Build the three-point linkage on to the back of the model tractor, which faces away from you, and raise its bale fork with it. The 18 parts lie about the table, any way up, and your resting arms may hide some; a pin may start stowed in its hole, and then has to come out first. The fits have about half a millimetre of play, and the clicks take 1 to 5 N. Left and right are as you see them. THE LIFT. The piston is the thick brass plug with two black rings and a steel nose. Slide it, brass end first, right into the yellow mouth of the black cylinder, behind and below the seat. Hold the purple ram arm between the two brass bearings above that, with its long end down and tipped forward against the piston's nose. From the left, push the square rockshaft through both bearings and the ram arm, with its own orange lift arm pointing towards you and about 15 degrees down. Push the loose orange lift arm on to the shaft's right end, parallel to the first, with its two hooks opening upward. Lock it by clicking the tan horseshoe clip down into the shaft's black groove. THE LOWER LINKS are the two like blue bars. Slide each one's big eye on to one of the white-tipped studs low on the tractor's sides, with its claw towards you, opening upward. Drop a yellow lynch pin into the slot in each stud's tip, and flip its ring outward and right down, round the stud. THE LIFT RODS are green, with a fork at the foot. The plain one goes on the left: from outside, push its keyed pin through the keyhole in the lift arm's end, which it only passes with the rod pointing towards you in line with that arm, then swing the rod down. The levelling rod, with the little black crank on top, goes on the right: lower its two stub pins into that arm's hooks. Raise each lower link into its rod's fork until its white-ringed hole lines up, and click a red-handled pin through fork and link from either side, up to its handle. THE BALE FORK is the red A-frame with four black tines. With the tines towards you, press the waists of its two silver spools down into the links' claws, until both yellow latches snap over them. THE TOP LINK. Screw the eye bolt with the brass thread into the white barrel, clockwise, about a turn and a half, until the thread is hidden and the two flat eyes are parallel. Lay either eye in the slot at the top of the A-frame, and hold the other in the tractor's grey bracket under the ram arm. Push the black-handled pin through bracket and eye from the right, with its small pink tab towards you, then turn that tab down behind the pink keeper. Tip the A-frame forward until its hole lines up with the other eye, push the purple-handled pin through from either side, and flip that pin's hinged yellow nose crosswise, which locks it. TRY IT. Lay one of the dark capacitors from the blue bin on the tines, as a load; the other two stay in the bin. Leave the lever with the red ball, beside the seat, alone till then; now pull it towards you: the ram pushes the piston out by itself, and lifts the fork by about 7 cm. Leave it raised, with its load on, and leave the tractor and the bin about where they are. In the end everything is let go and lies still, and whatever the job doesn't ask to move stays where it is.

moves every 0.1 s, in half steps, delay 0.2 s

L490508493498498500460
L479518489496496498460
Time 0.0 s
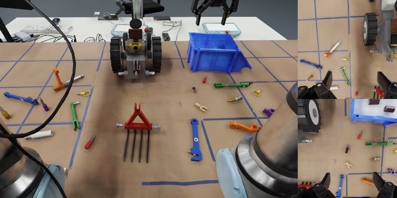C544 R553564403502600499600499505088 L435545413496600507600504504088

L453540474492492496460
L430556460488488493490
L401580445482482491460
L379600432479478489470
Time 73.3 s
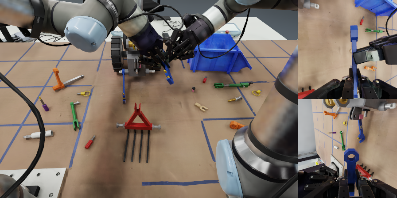C544 R513584382424558471557581513018 L515587374557582513582443503009

R500500500500500500516
R500500500500500500516
R500500500500500500516
hold
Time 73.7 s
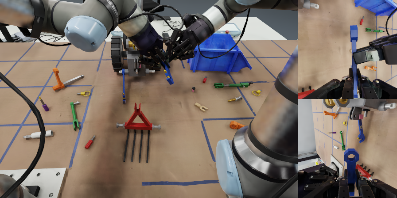C544 R513584382424558471557581513025 L515587374556582512582443503009

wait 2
R508494502
R514490505
R529478512
R545468518
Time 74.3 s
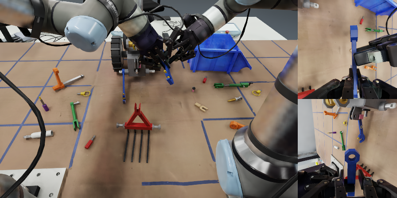C544 R513584381424558471557581512034 L515587374557581512582443502009

R563464523512496499500 L500502502
R577464528524494499500 L500504502
R585480526548484496500 L499524514502498508492
R589496525570476496500 L499542526505496514492
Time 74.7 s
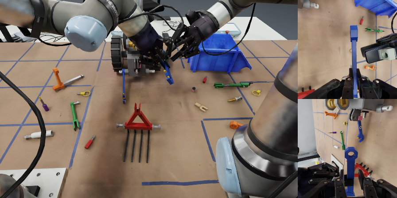C544 R518581383424558471557581514034 L515587374557581512582443502009

R589520521595464491500 L498578548511494529492
R589540517613454486500 L499606564514492541492
R587554515623446478500 L498634582517490551492
R587560515628440471500 L497654594519490559492
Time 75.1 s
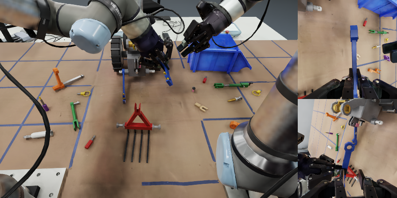C544 R528580386427566481555573540034 L515591377552584515585447502009

R579558512618442466500 L493656596519490561492
R573554512608444464500 L489654596519490559492
R560544509586454468500 L485642587517492555492
R548534506567464473500 L482628579515492551492
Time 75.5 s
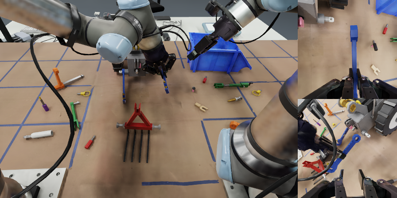C544 R538587388436577502546536581034 L514608388531592523595468503009

R532522506543476482500 L481610567514494543492
R520514503527486489500 L481594557512494537492
R512508503512492493500 L484572543509496528492
R506504500506496496500 L486554531507496522492
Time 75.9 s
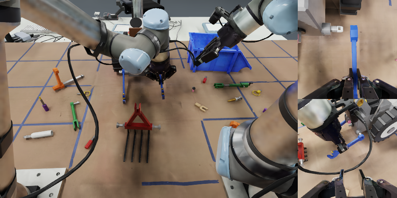C544 R544591389444581517534504594034 L512624398510595530599489505009

R504502500 L491536520503498514492
L495522512502500508492
L498512506
L500508502
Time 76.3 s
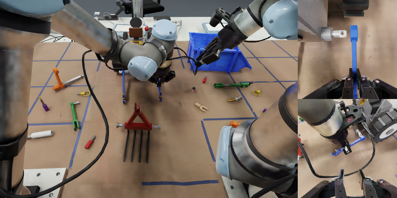C544 R545592389445581519531499595034 L511631402500595533600498506009

L500506500
L500504500
hold
hold
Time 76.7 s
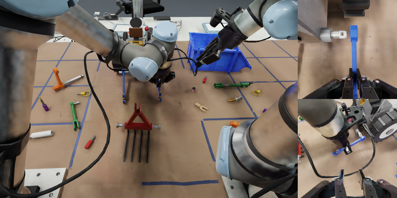C544 R545592389445581519531499595034 L510632403499594533600499506009

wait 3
L498500500
L496498500
L494498500500502502492
L494500498
L492498498
L490498499
L490498499498502500492
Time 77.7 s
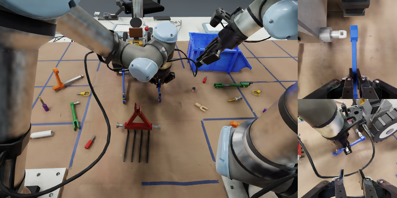C544 R545592389445581519531499595034 L510633403498594533600500505009

L492498500
L492498500
L492498498
L492498498
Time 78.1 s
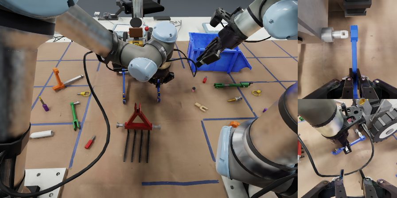C544 R545592389445581519531499595034 L509632403498595532600500504009

L492498498
L492498500
L492498500
L492498500
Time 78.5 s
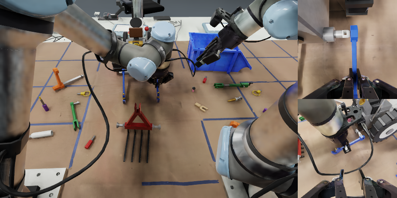C544 R545592389445581519531499595034 L509633402498595532600500504009

L492498500
L494498500
L496498500
hold
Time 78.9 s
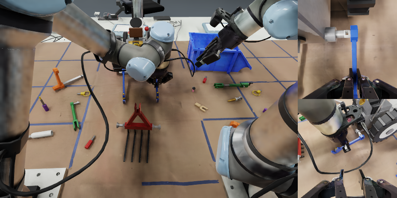C544 R545592389445581519531499595034 L508632402498595532600500504009

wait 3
L494500500
L488500499
L482500499
L476500499
L474500499
L474500499
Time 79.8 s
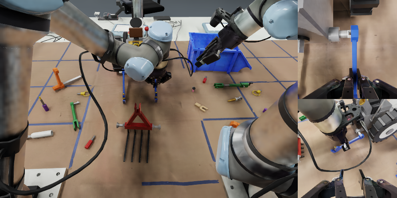C544 R545592389445581519531499595034 L506632402498595532600500504009

L476500499
L480500499
L484500499
L488500499
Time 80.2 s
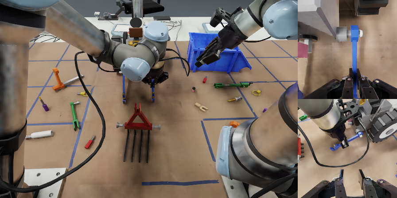C544 R545592389445581519531499595034 L503632402498595532600500504009

L492500500
hold
hold
hold
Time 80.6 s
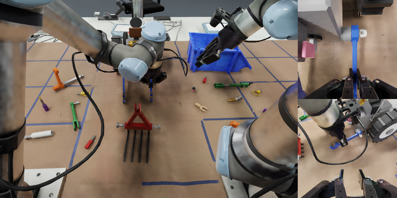C544 R545592389445581519531499595034 L501632402499595532600500504009

hold
hold
L500500500500500500514
L500500500500500500512
L500500500500500502512
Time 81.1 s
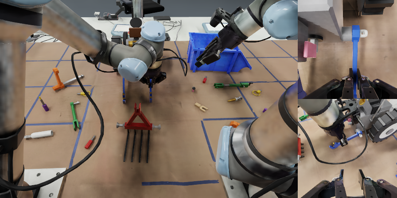C544 R545592389445581519531499595034 L501632402499595532600500504009

L500500500500500502512
L500500500500500502505
hold
hold
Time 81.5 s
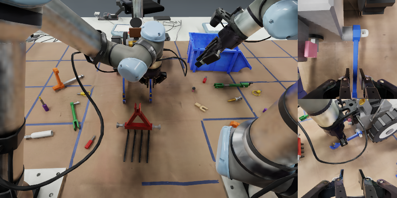C544 R545592389445581519531499595034 L501632402498595532600501504021

hold
hold
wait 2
R514506503500496496489 L500494498
R530512506502494494489 L500484494
